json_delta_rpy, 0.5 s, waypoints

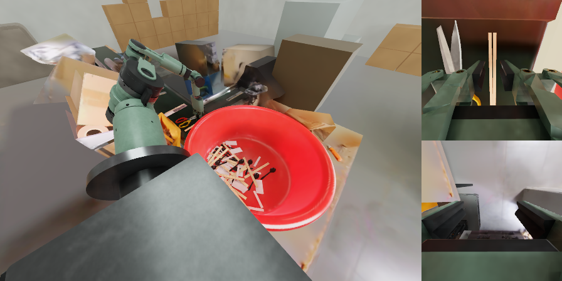R 395 -457 324, -1 0 -100, 2 -100 0, 75. L 498 749 85, 1 0 -100, 12 -99 0, 25. Base. Head 51 49. Camera 82 48 761, 39 53 -75, 79 -61 -2

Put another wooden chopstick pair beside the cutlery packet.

{"right": {"position": {"x": 0.3, "y": 0.1, "z": 0.3}, "rotation": {"roll": 0.0, "pitch": -0.1, "yaw": 0.0}}, "left": {"position": {"x": -0.8, "y": -56.4, "z": 168.3}, "rotation": {"roll": 0.2, "pitch": 0.5, "yaw": -7.9}, "grip": 0.35}}
